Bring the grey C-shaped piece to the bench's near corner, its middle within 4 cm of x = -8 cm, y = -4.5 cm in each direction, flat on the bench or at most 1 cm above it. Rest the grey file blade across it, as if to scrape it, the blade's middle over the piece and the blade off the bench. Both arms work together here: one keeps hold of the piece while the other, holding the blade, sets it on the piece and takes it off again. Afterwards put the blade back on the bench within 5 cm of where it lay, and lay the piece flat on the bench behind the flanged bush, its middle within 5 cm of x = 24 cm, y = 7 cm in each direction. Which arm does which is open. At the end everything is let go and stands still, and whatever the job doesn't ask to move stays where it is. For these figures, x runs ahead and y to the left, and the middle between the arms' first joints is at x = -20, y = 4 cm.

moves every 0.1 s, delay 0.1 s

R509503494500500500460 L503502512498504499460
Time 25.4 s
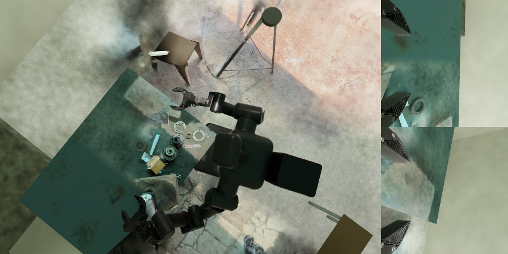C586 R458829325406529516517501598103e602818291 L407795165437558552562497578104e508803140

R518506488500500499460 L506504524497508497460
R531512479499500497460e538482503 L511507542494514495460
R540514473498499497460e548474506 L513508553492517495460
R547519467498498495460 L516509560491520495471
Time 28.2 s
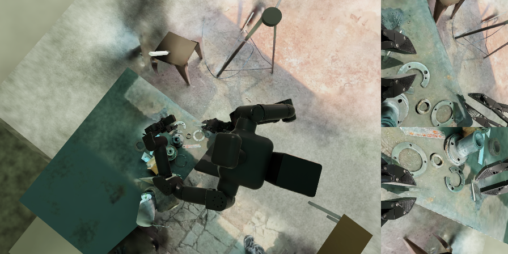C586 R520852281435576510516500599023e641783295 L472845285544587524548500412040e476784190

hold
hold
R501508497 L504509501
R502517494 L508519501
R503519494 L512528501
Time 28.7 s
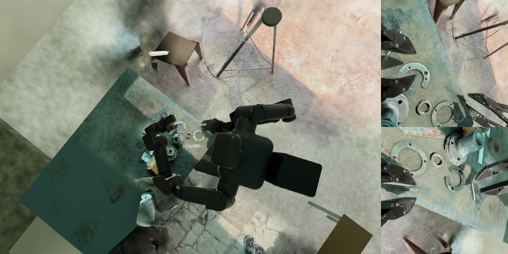C586 R520854281435575510516500599023e641783295 L472847285544587524548500412040e476785190

R501515497 L514531501
R500512499 L511525501
R499511499 L508518501
R499507499 L505513502
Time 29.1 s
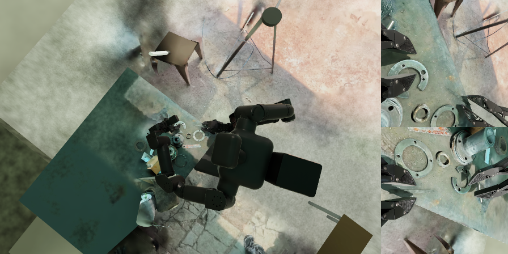C586 R521859280435575510516500599023e640784295 L476857286544587524548500412040e478788191

R500503499 L505513502
R502503499e499500505 L503509501
R503503499e499500505 L502504500
R503503499500499499477 L501501500500500500460
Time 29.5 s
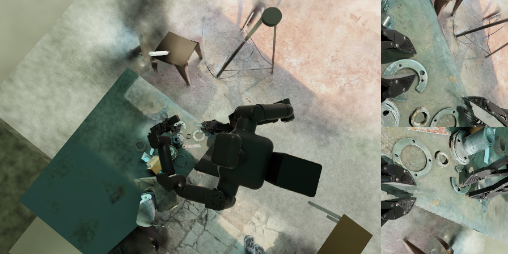C586 R520860280434575510516500599023e640785296 L477860286544587523548499412040e479790192

R503503499500499499477 L501501500500500500460
R503503501500499499484 L501501500500500500469
R503504501501499499492 L501501500500500500482
R503504501501500499492 L501501500500500500482
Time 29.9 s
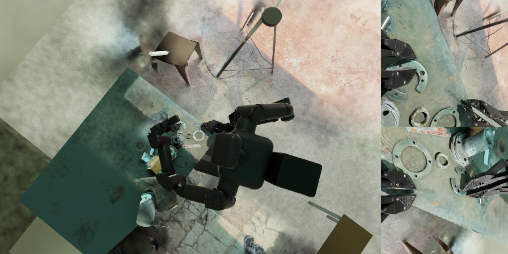C586 R520860279434575509515501599009e640785297 L477860286544587523548500412019e479790192

R503504501501500498492 L500501500500499500482
R503504501
R503503501
R504503500
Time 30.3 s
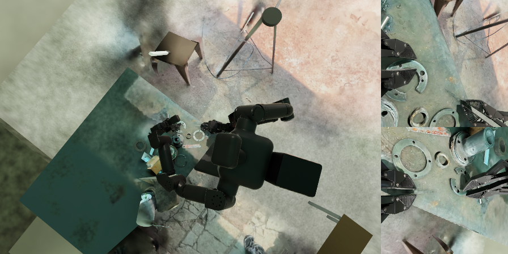C586 R520860279434575510515500599009e639785297 L477860287544587524548500412019e479790192

R504504500
R504504500
R504503500
R504503500
R504504500
R507493499500498499492 L500493502
R511482498500496499492 L500486504
R518478494500486500492 L502479506
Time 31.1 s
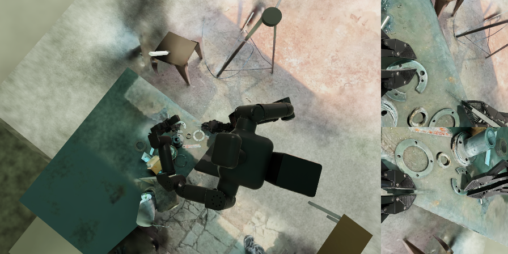C586 R521858279435575509513500599009e640783300 L478860287544587523549499413019e479790192

R524481491500477500492 L502475508
R530486491501472499492 L510479505
R531486491501472499492 L516484501
R532487492501471499492 L532491492501499500490
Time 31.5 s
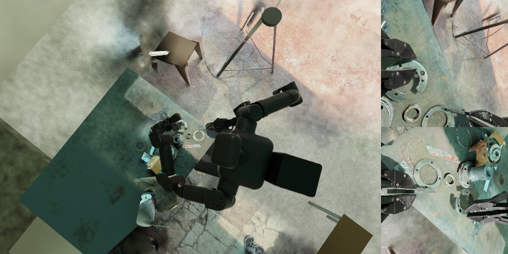C586 R530850276435575487482501598009e641766318 L480853288544587523549499413019e479789190

R532488492501471499492 L545497486501497500490
R532488492501471499492 L557500481501497500490
R533488492501472498492 L561501479501498499490
R530491494502474499492 L564501478500498499490
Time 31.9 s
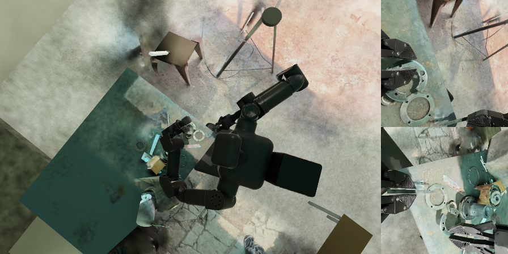C586 R541844271445574462443501582009e635745332 L498852283542587527554500416019e481794182

R526493494501476499492 L563501478500497499490
R519502497501482499492 L564500480501498499490
R510509499501487500492 L562500480501498499490
R503515499501493500492 L550503484
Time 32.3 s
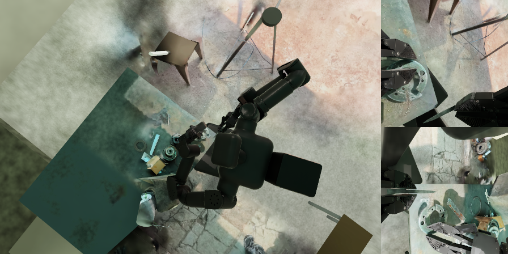C586 R550843269460575448421501562009e631737336 L521853275540587529559500419019e487800175

R497517500501497500492 L539506487500500499490
R496518500 L521510493e513512497
R495517500 L514511496e511510496
R495517500 L507512499
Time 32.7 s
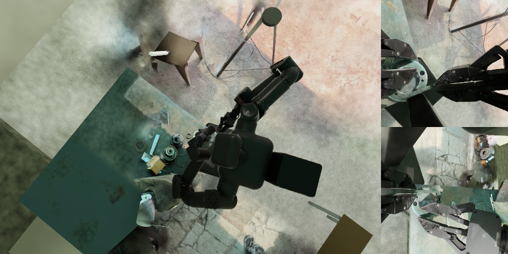C586 R549850269462576447419500558009e626744342 L534856271539587530560500420019e492805173

R495516500 L503513500
R498510500 L500507500
R500503500 L501502500
hold
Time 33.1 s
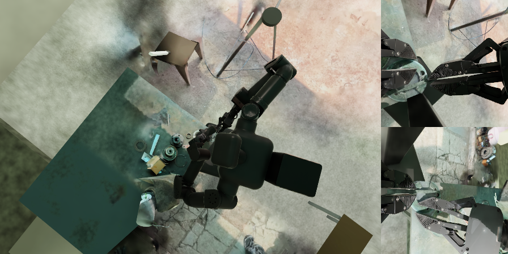C586 R548854269462576447419500558009e622749347 L535860271540587530560500420019e494807172

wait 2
R499503499
R498505498
R498505499
R499505499
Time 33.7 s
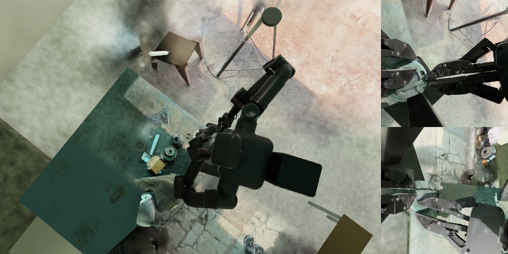C586 R547855269462576447419500558009e620750348 L535860271540587530560500420019e494807172

R499506500
R500505500
R500504500
R500504500
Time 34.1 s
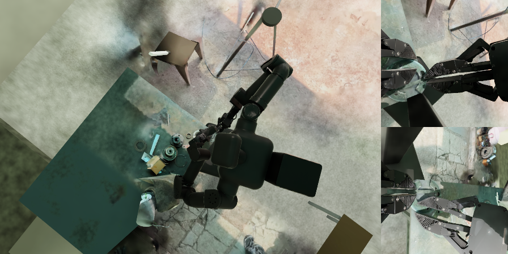C586 R546857269462576447419500558009e618752349 L535860271540587530560500420019e494807172

R501504500
R501504500
R501504500
R500500500
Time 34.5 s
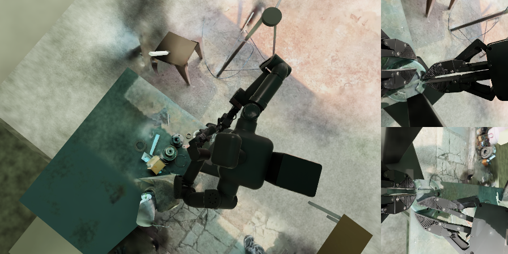C586 R546858268462575446419500558009e617752350 L535860271540587530560500420019e494807172

R500500500
hold
hold
hold
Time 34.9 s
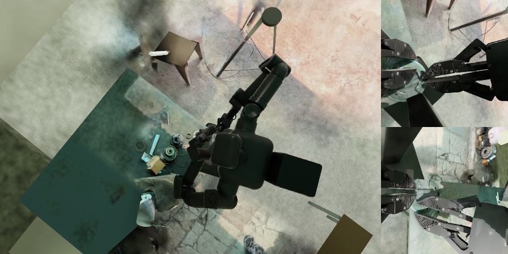C586 R546858268462576447419500558009e617752350 L535860271540587530560500420019e494807172

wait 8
R502494500
R504488500
R504484499
R505485498
R506485497
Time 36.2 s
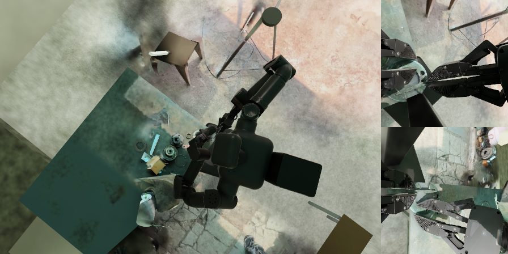C586 R548854268463576447419501558009e622749346 L535860271540587530560500420019e494807173

R507485497
R506484497499501501492 L498488500
R505484497499502501492 L497476501
R500487499500505501492 L478475510501499499490
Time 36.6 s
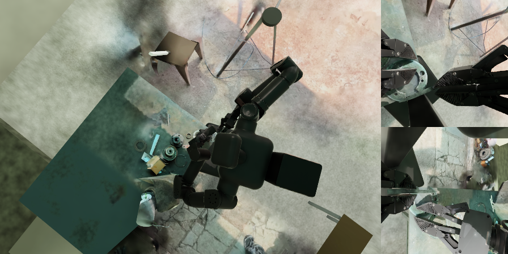C586 R551848267462575447419501559009e627743341 L535858270540587529560499420019e493806173

R496490500500506501492 L460482517
R486496502500511500492 L440489521501497499490
R478500504500515500492 L435491523501497499490
R469502505499519501492 L431492523501497499490
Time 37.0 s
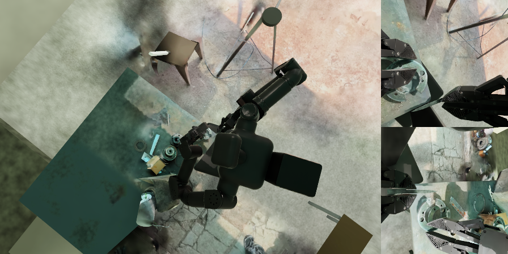C586 R548846268455576453428501569009e630742338 L520851276543585530560498420019e488802175

R464505507499522502492 L433491523501497499490
R463505508500523502492 L432491522501496499490
R464504508500523502492 L433491520501497499490
R465502509499523503492 L432491515500496499490
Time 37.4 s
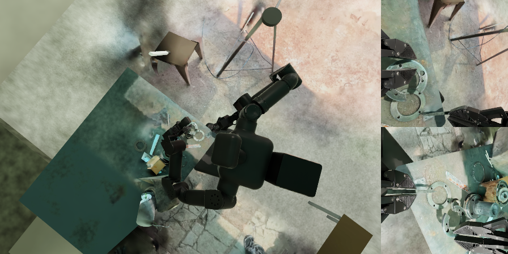C586 R536850272443577470454500589009e632756335 L494848284544584532562498421019e483796180

R467502509499523503492 L431491510500494500490e491485519
R470503511499524502492 L431493499500492501490e492487509
R471503511499524502492 L434496489499491502490
R474504510499522502492 L440500474498489504490
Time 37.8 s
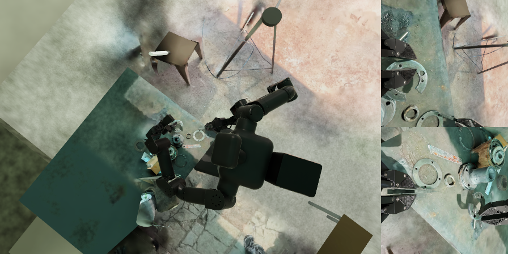C586 R525852277436576491486500599009e637774321 L468846286542584535567497426019e479790185

R476506509499521501492e494539460 L445502464498488505490
R482509506499515501492e492529474 L461513470499491504490
R486510504500509502492 L476521481499494502490
R493512503500504501492 L492528490
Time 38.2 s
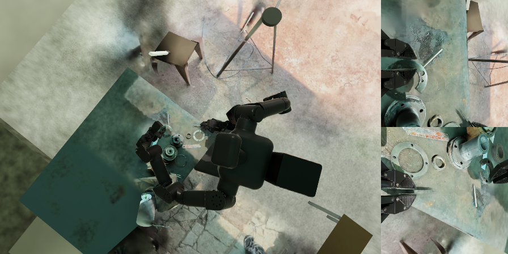C586 R518856280435576506510500599009e636787307 L450849276532586539576500435019e477788180

R496512501 L497530494
R498507502 L501526498
R499502502 L502520499
R499500502 L501511499
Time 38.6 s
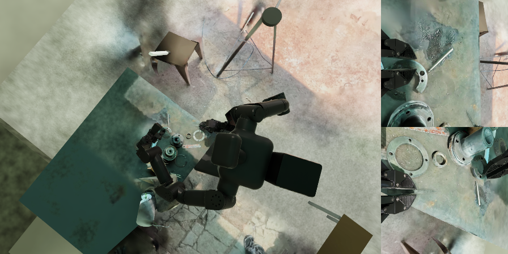C586 R517860280435576507512501599009e635789305 L448858274532587539577500437019e479791180

R499500502 L500505499
R499500502
R499500502
hold
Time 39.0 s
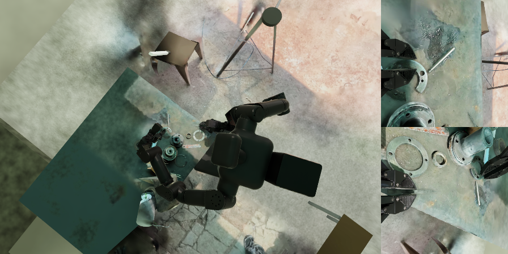C586 R517860280435575507512501599009e635789305 L449860274532587539577499437019e479791181

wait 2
R500500501500501500515 L500501499500500500518
R500499501500501500515 L501501500500500500518
R500499500500500500513 L500501499500500500516
R500499500500500500506 L500501499500500500507
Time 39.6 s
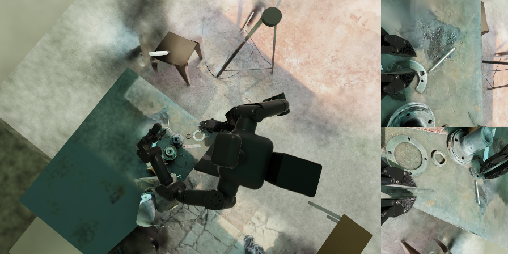C586 R517860281435575508513501599019e635789305 L448860274532587539577500437031e479791181

hold
R499498500
R501486501 L500491498
R503473502e503491508 L499481498
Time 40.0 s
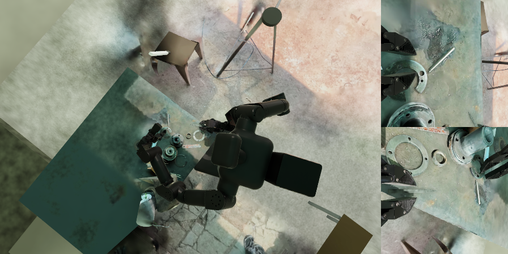C586 R517859281435576508513500599023e635789306 L449860274532587538577500437035e479791180

R506471504e506485512 L493470493
R508475506 L488465489
R506486504 L487470489
R503495501 L490477492
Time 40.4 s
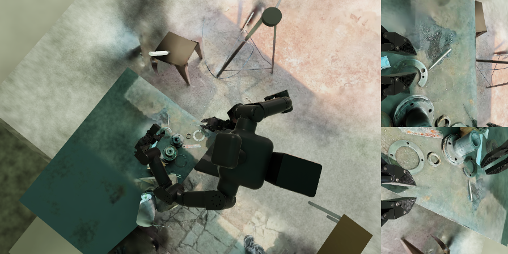C586 R519850283435575508513500599023e637784308 L447850271532587538577499436035e477788177

L495488496
R500498499e498500505 L497495498
R499498499e498500505 L499498499
R499498499 L499498499
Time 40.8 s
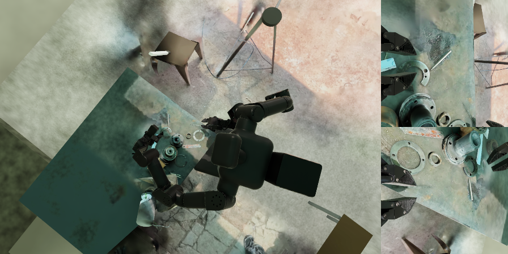C586 R520849283435576508513500599023e638783309 L445846270532587538577500436035e476786176

R499498499 L499498499
L499498499
hold
hold
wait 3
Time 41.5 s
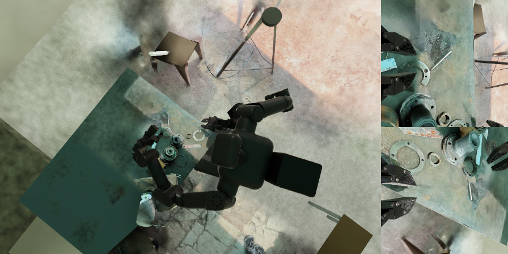C586 R520849283435575508513501599023e637783310 L445845270532587538577500437035e476786176

hold
hold
hold
hold
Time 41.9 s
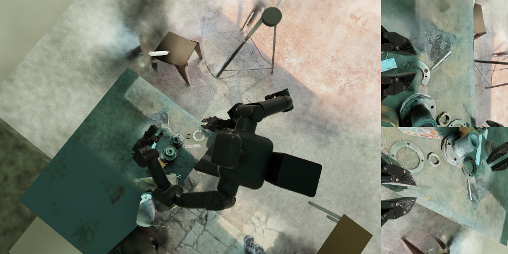C586 R519849283435575508513501599023e637783310 L445845270532587538577500437035e476786176

hold
hold
hold
hold
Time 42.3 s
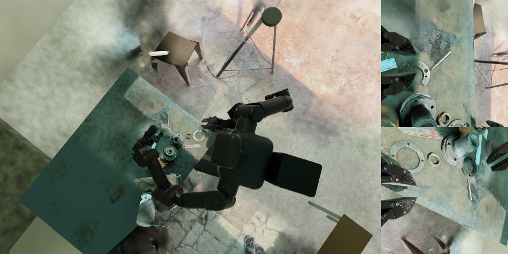C586 R519849283435575508513501599023e637783310 L445845270532587538577500437035e476786176

hold
hold
hold
hold
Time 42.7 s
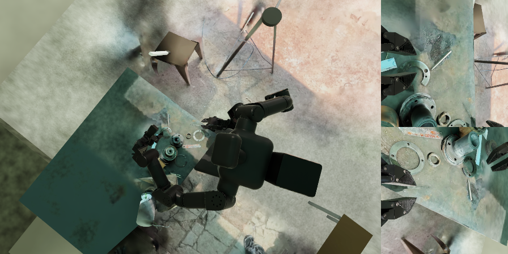C586 R519849283435575508513501599023e637783310 L445845270532587538577500437035e476786176

done
